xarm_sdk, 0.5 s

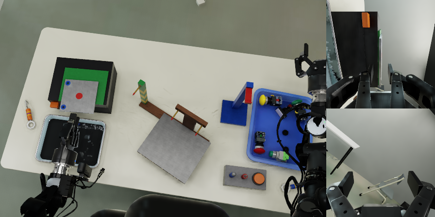R 662 -396 313, 99 5 14, -5 -76 65, 87. L 357 351 115, 100 1 -3, 3 1 100, 33. Camera 105 3 1154, 31 5 -95, 15 -99 0
right.set_servo_cartesian([661.5, -396.3, 313.5, 78.1, -48.6, 102.1])
right.set_gripper_position(850)
left.set_servo_cartesian([356.6, 350.9, 115.3, 91.9, 0.4, 90.8])
left.set_gripper_position(316)

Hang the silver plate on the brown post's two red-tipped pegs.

left.set_servo_cartesian([381.6, 352.3, 116.3, 91.7, 0.4, 91.1])
left.set_gripper_position(325)
